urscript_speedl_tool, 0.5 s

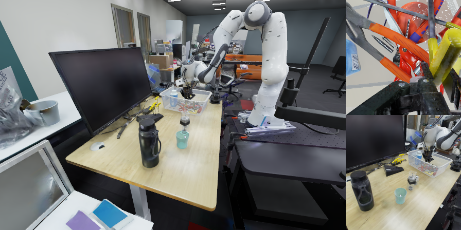R 120 434 1072, 5 93 36, 81 18 -55, 17. Camera 531, 0 47 88, 100 0 0

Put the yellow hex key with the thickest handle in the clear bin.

speedl(in_tool([-0.002, 0.002, 0.007, 0.00, -0.01, 0.01]), a=5)
rq_move(150)
